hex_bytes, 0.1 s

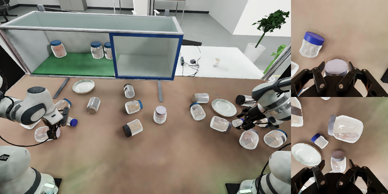R 604 710 501, -29 94 17, -42 3 -91, 88. L -533 792 456, -11 99 -7, 22 -4 -97, 87. Camera 822, 2 71 71, 100 -3 0

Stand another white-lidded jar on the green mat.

80080080080080080000080C7FA8057F77FC825000
